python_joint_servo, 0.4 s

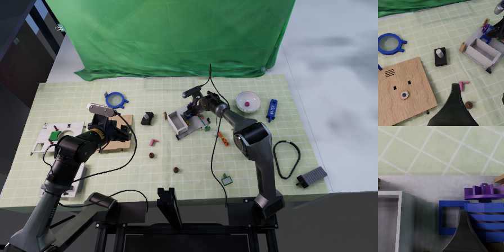R joints 27 124 -91 0 25 -6, 464 -33 44, 42 28 -86, 54 -84 -1, 40. L joints -21 47 -57 3 56 -3, 227 222 284, 68 -24 -70, -30 -95 3, 49. Camera -136 -10 934, 49 0 -87, 1 -100 0
right.servo_j([0.466, 2.170, -1.586, 0.008, 0.439, -0.112])
right.gripper.move(0.040)
left.servo_j([-0.362, 0.817, -0.988, 0.045, 0.979, -0.055])
left.gripper.move(0.049)

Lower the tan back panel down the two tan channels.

right.servo_j([0.451, 2.179, -1.604, -0.006, 0.453, -0.097])
right.gripper.move(0.028)
left.gripper.move(0.048)
